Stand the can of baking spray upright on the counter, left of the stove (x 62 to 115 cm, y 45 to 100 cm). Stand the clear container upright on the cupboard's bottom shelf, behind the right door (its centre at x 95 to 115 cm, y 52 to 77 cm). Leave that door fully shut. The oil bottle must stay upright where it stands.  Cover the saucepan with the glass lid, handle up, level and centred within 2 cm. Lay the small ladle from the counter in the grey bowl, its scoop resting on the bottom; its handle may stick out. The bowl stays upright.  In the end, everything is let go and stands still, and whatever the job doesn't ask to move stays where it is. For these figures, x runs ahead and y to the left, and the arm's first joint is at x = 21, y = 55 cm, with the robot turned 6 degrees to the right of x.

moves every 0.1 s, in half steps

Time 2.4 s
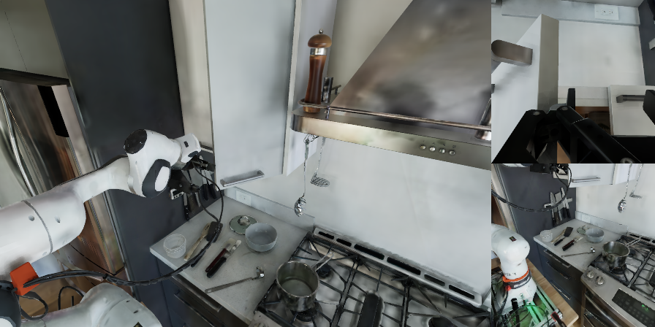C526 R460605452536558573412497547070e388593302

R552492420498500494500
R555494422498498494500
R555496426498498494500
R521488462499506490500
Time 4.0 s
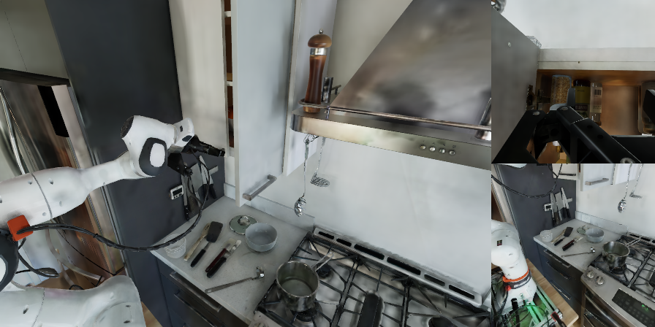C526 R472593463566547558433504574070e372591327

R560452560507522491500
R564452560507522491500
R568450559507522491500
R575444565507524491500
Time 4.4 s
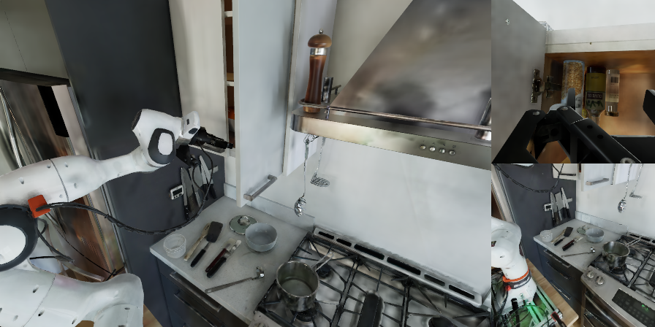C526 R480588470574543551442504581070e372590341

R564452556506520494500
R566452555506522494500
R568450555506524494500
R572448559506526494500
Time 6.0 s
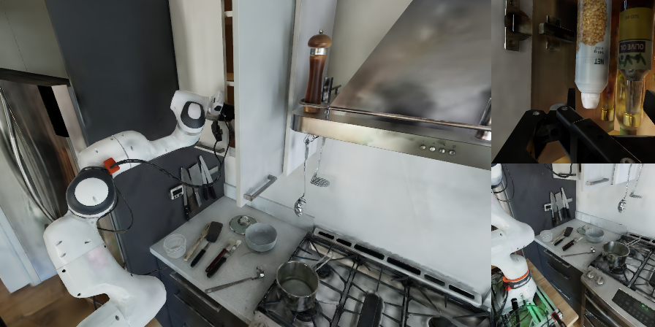C526 R511571495592531524474501597070e393593384

R519472511502510496500
R517474511502510496500
R517476511502510496500
R515478509502510496500
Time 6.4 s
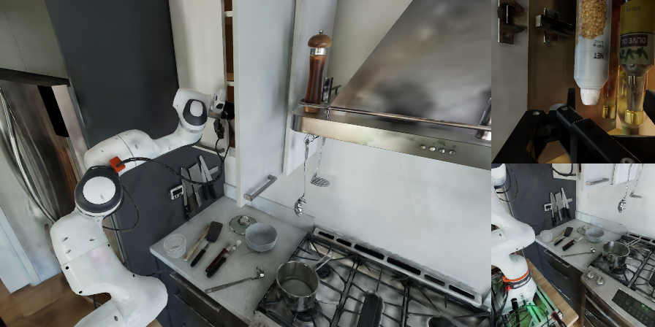C526 R514569497593530522477501597070e396593387

R510480505502508496500
R506484502502508496500
R504486500502506498500
R502488500502506498500
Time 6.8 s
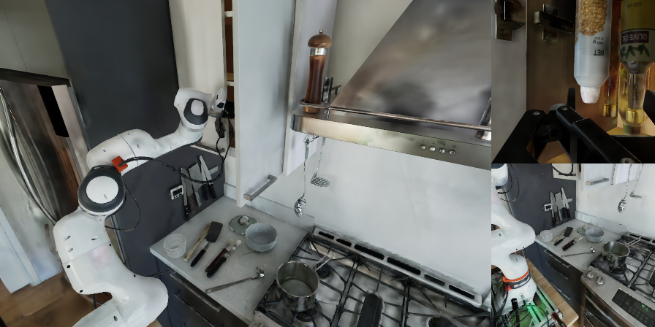C526 R515568497593530521478500597070e397594388

R502488500502506498500
R502490500500506498500
R502492502
R502496502
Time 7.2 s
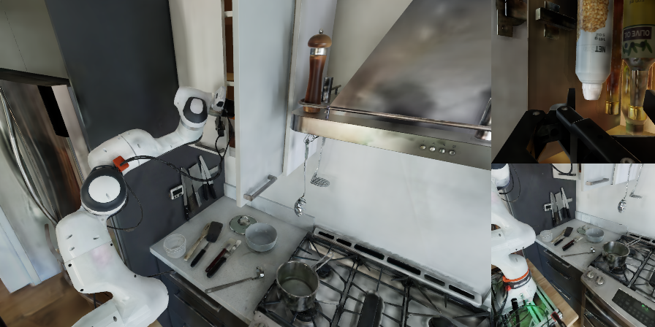C526 R515567497594529519480500598070e398595389

hold
hold
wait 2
R512504503
R527508508500502500500
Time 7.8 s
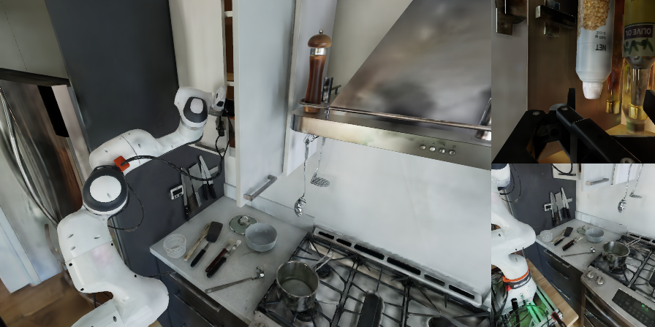C526 R515567497594529518481500598070e398595390

R549512517500506500500
R566514523500510500500
R572514527502510500500
R570514527502508498500
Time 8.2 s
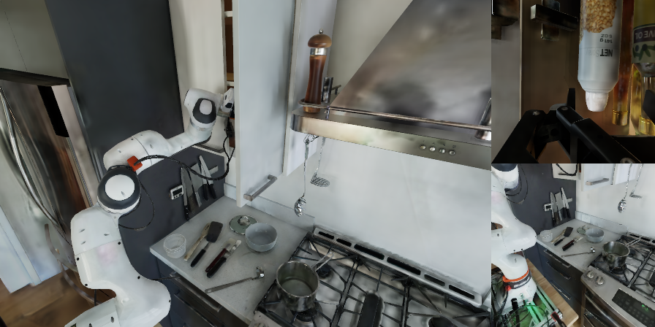C526 R524569499594529515485501599070e405598395

R560510524
R552508520
R543506519
R539504517
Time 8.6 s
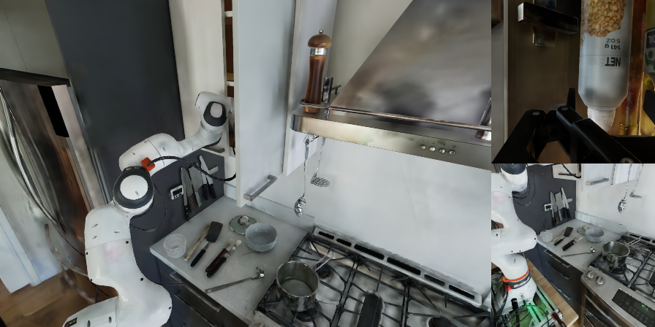C526 R535573501595529511488500599070e413602400

R535502516
R531498514
R525496514
R513492515
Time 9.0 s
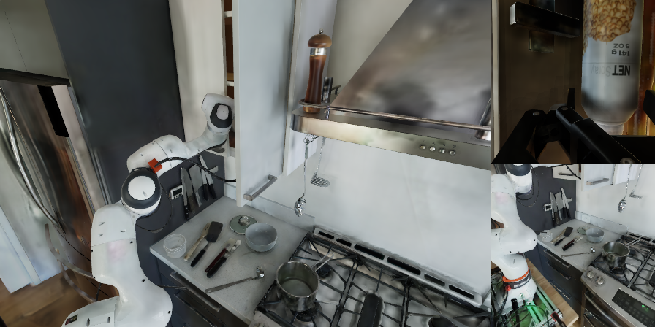C526 R540575501595529510489500599070e417604402

R509492513
R507492512498494500500
R509492509498494500500
R512492505498494498500
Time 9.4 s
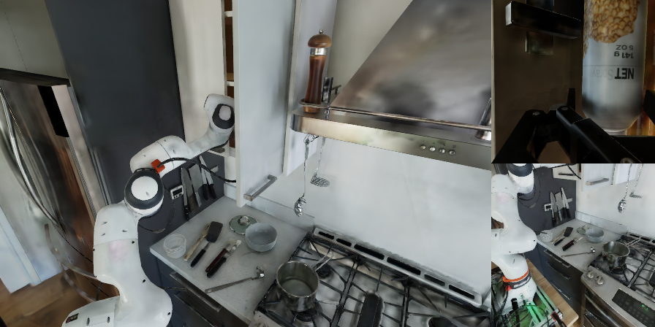C526 R542575501595529510490499599070e419604403

R514492503498494498500
R507492508498492498500
R501490510498492498500
R497490512498492498500
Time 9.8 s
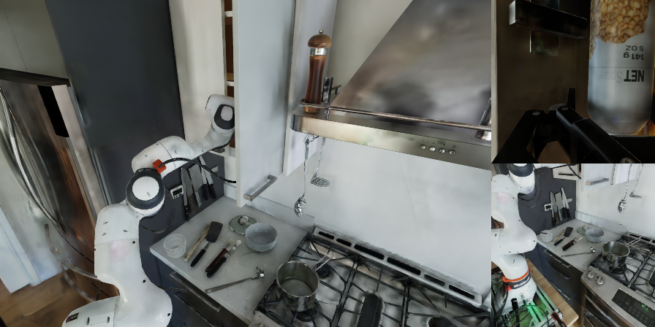C526 R544576500595529509491499600070e420605403

R497490512498492498500
R497490512498492498500
R497488512498492498500
R499488510500492498500
R498490506
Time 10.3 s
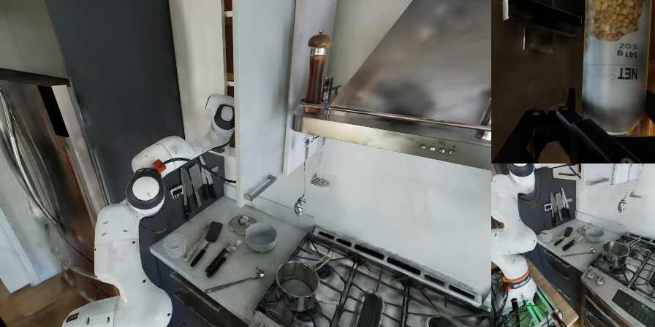C526 R544575502595529512488500599070e420605403

R500492502
R500496498
R500498496
R500498496
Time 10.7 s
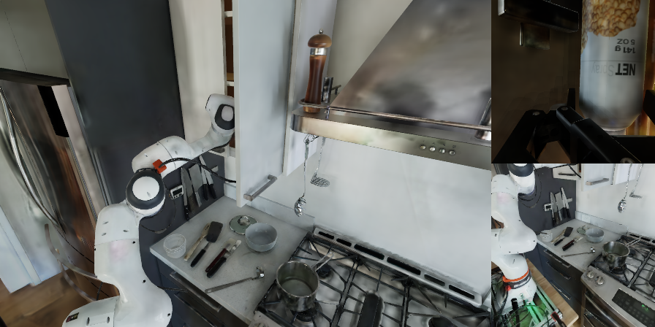C526 R544574502595528513486500599070e420605403

hold
hold
hold
hold
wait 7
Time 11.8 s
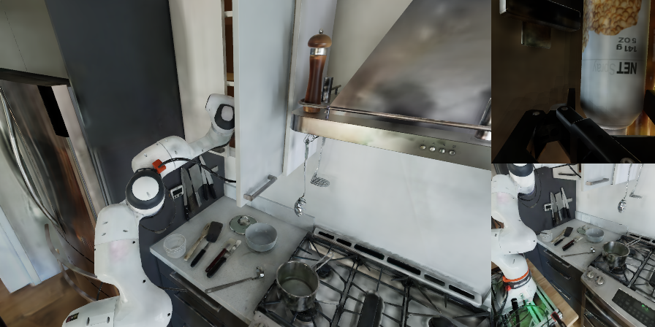C526 R544574502595528513487500599070e420605403

hold
hold
hold
hold
R500500500500500500460
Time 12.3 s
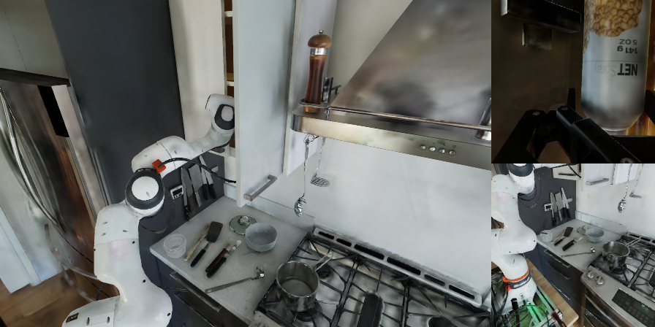C526 R544574502595528513487500599069e420604403

R500500500500500500460
R500500500500500500460
R500500500500500500460
R500500500500500500460
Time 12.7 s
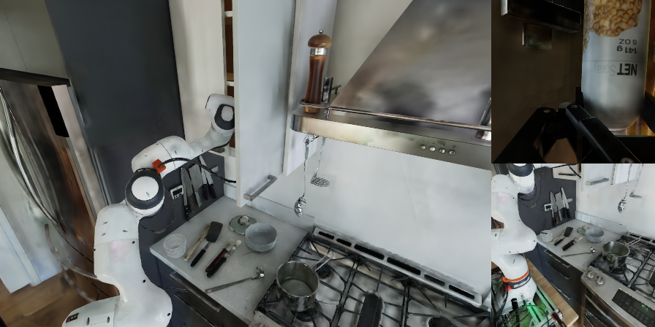C526 R544574502595528513487500599057e420604403

R500500500500500500460
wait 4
R492484499
R486470497
R461462485
R438458468
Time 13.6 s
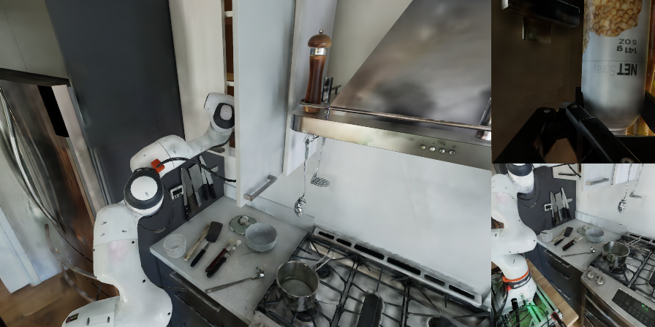C526 R541572502595528514486499599057e418603402

R427462461
R420478450
R420492442
R421502435496504500490
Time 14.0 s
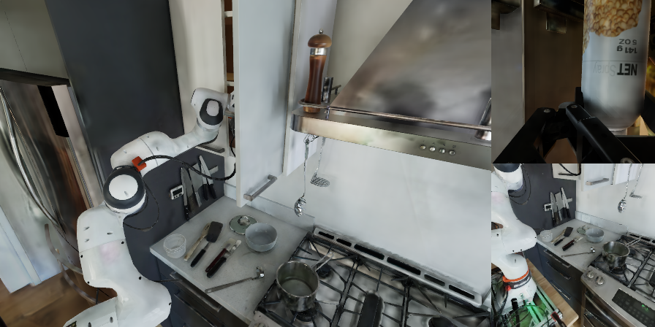C526 R529568496595529514485499599057e406599396

R442504448
R442504450
R440500448
R430494445502504494490
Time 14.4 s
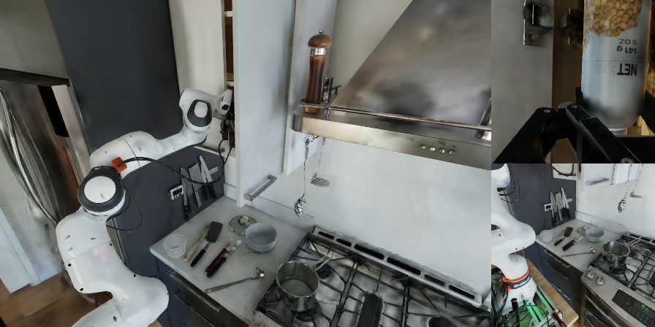C526 R521570490594531514485501599057e396596390

R443490456502504494490
R439496456501504492490
R438504452501506490490
R430510447503506490490
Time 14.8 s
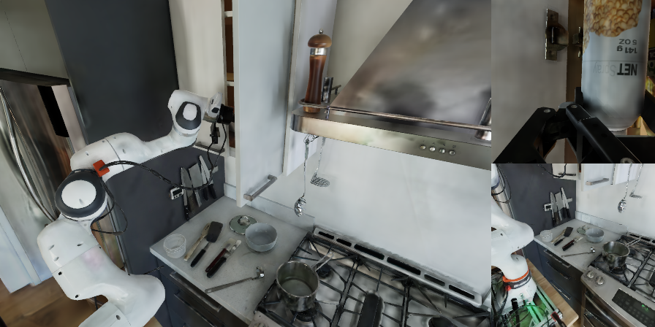C526 R511573484593534515484500599057e387594383

R443502456503506488490
R455518465503508486490
R470538472503508486490
R478556474503508486490
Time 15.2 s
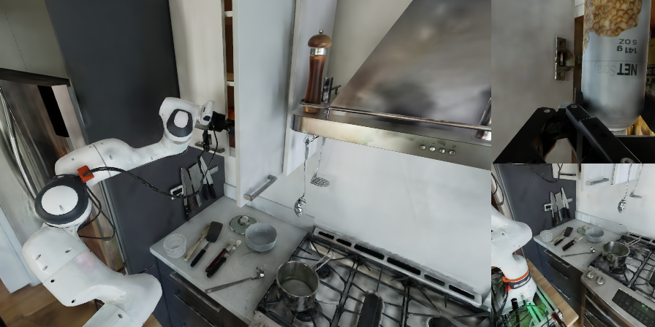C526 R504579480592535515484500599057e379595377

R484538477503508486490
R493538482503508484490
R501540490503508486490
R508552497503506486490
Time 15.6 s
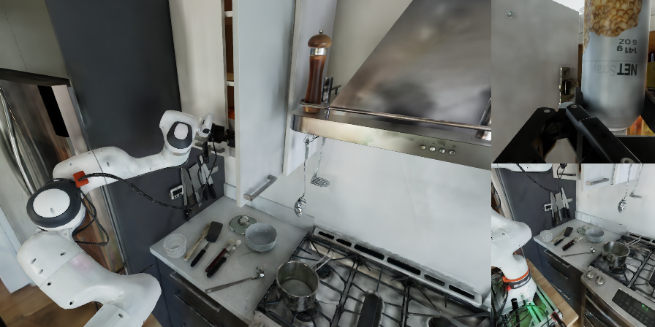C526 R503592479593534514485500599057e373599377

R506540502503506488490
R506546506503506488490
R509550509503506486490
R513560511503506486490
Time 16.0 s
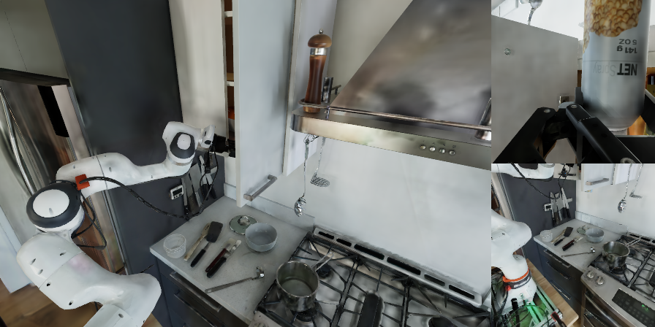C526 R504603479593535515485500599057e371601378

R515544509501506486490
R519546509501506486490
R519548511501506486490
R521560515503506486490
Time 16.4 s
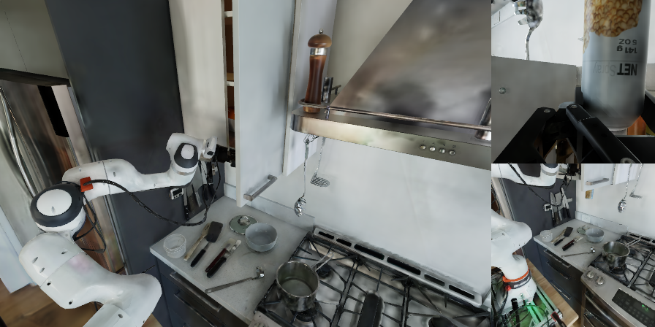C526 R505615480593534514485501599057e370604381

R517542513503506486490
R521546515503506486490
R523550516503506488490
R526562520503504488490
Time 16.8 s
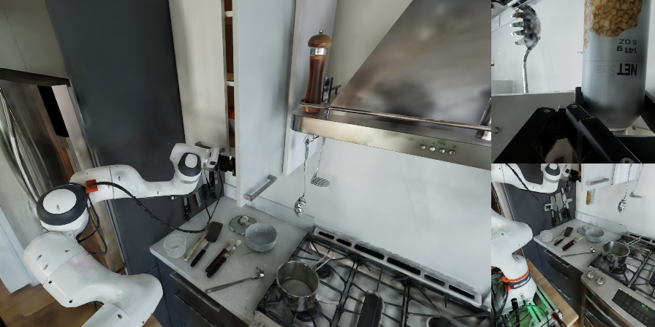C526 R507624481593534513486501599057e369607384

R523546518503504488490
R528548520503504488490
R532552522503506488490
R536562527503504490490
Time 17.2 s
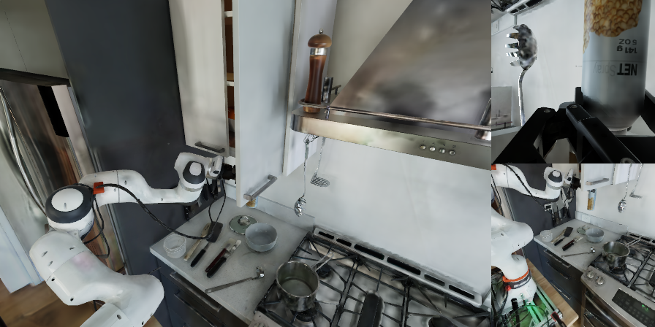C526 R510636483593533513486501599057e370612389

R532546524503504490490
R538548527503504488490
R542552531503504488490
R549562537503504490490
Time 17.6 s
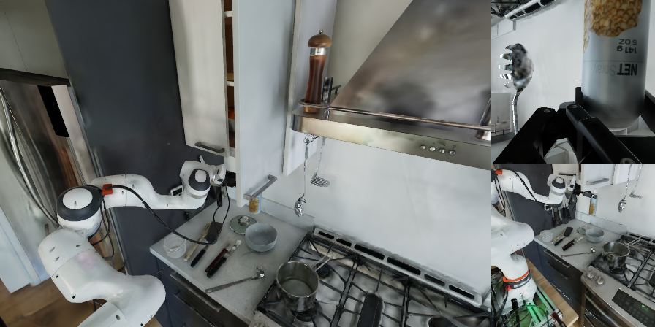C526 R513647485593533513486501599057e371616395

R543546535503504490490
R551542540503504490490
R556542548503502490490
R564550556503502490490
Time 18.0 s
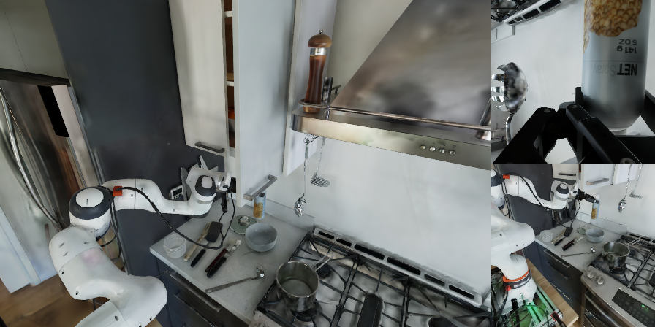C526 R519656488594533512487501599057e375622401

R556540550503502490490
R564538554503502490490
R568536559501502490490
R577542565501502492490
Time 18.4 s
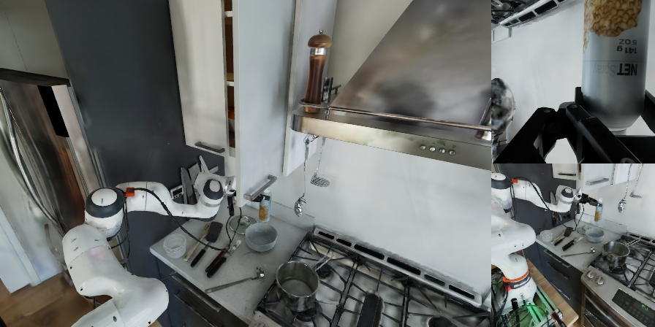C526 R526663492594532512487501599057e381627408

R566532557503502492490
R572532559503502492490
R577532563503500492490
R583538570504500494490
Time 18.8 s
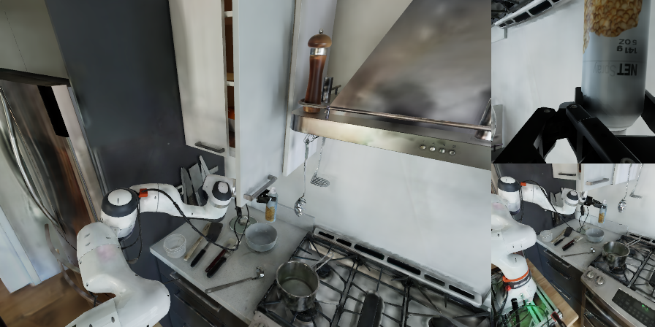C526 R534668497594531511488501599057e389632413

R571532561504500494490
R573540561502500494490
R573546561502500494490
R577556565
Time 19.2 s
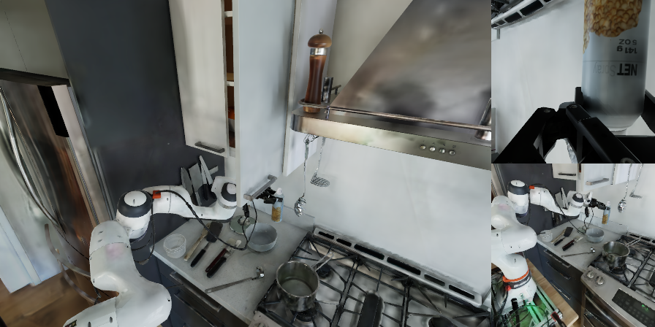C526 R543673503594531512487501599057e398637418

R564546552
R557560544
R549574539
R543586537
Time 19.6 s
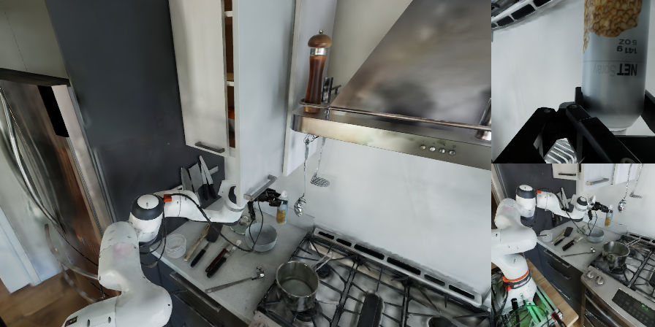C526 R550681507594530513486501599057e406644421

R536598531
R530604524
R525600518
R521576515
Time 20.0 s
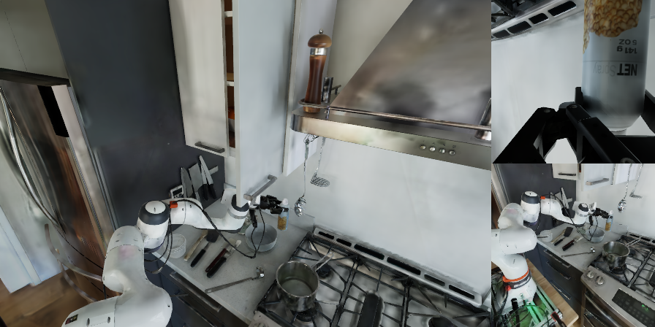C526 R552694509595530513486501599057e410652422

R519564513
R519554513
R519550511
R519548509e534524502
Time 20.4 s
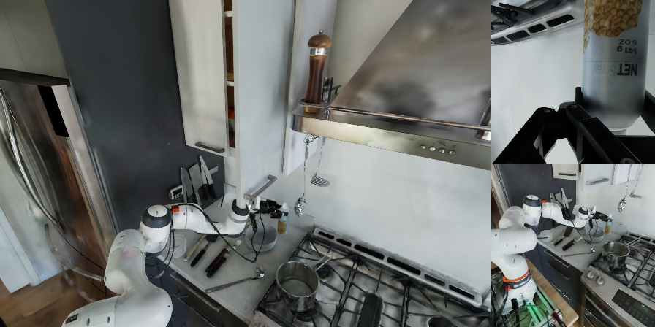C526 R552700510595529513486501599057e411657423

R519546507e532518502
R519540507
R519532507
R519528507
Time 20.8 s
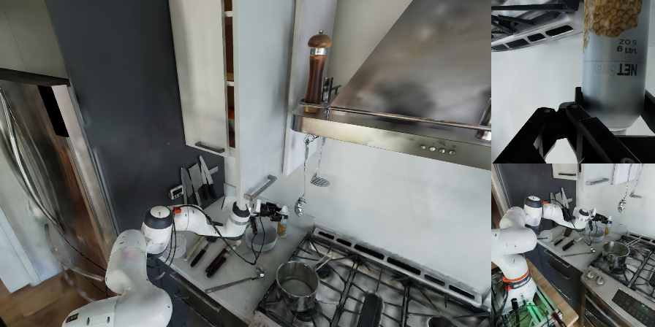C526 R552705510595530513486500599057e412659423

R519530507
R516530505
R516524505
R516520505e526506500
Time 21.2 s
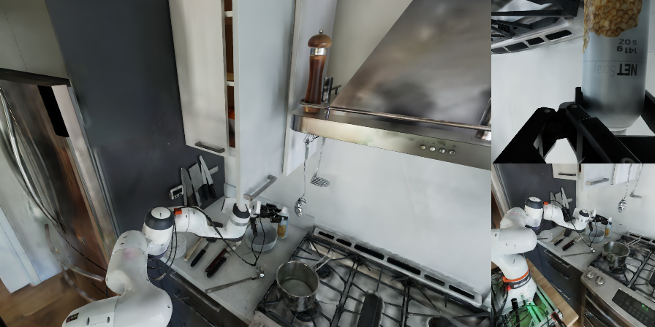C526 R552707510595530513486500599057e413660423

R518514505e526502500
R518512503
R518508503
R516508503
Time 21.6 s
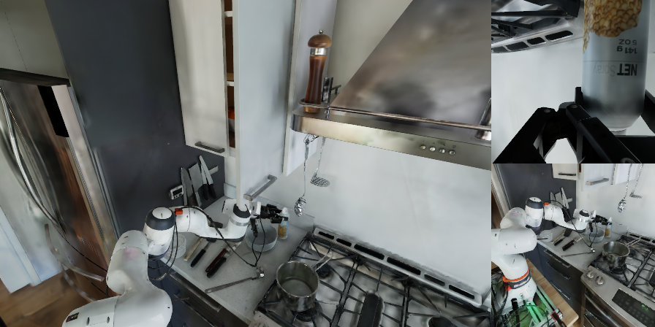C526 R553708510595529513486501599057e413660423

R512506505
R508504505
R502502504
hold
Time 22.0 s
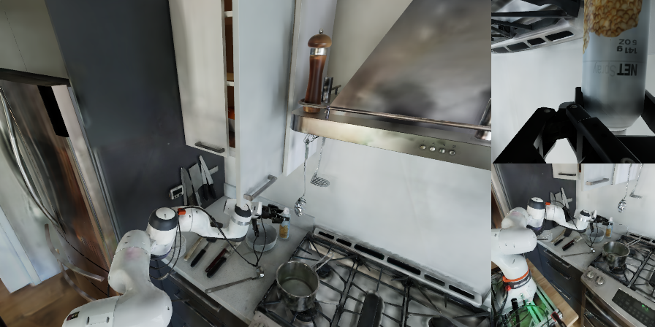C526 R555709511595528512488500599057e416660423

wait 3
R500500496
R500500496
R500504496
R500508496
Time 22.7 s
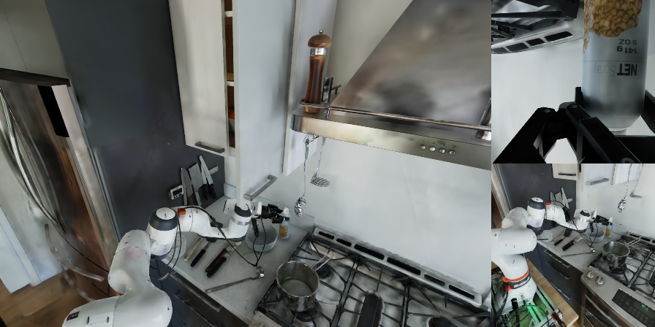C526 R555709511595529512488500599057e416660423

R500514496
R500518496
R500518498
R502516498e506500500
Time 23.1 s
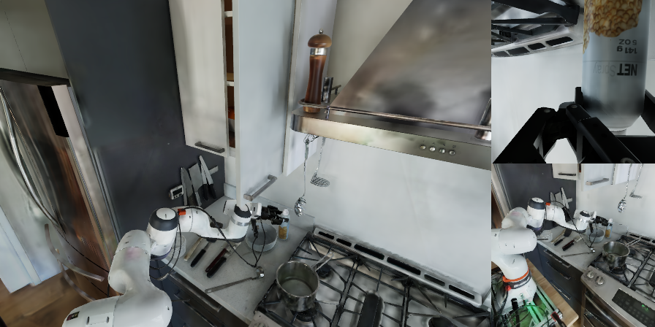C526 R554711511595529511488500599057e416661423

R504516498e508500499
R504516500
R504516502
R504520502
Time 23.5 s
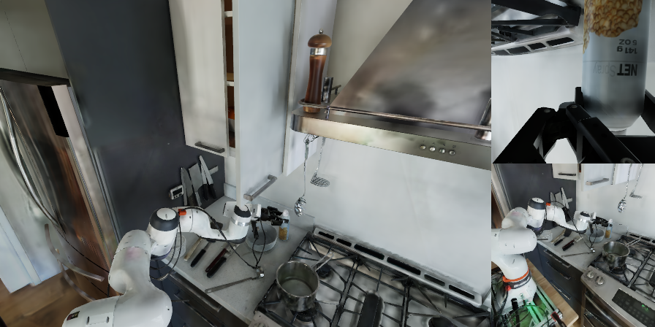C526 R554712511595528511488501599057e416661423

R502524502
R502528502
R502532502
R502532502e514502499
